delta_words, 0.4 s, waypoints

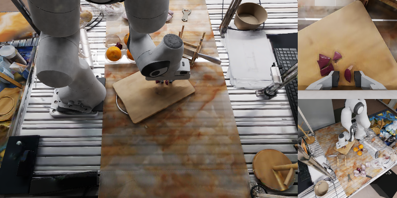R 74 794 437, -1 100 0, 100 1 3, 27. Camera 827, -1 92 40, 100 1 0

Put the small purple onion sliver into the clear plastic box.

R right 1 down 3 tipaway 0 close 16
